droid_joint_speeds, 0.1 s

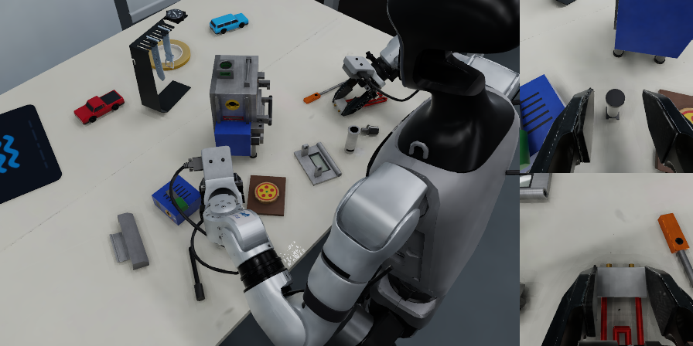R joints -17 -54 3 27 15 -2 71, 268 -241 13, 35 65 -68, 88 -47 1, 40. L joints -11 38 -2 -25 -25 46 -25, 305 112 56, 66 -57 -50, -64 -77 2, 41. Camera -78 437 711, 40 -46 -79, -75 -66 0

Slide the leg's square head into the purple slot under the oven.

[0.00, 0.00, 0.00, 0.00, 0.00, 0.00, 0.00, 1.00, -0.01, -0.05, -0.02, 0.06, 0.02, -0.04, 0.03, 0.56]
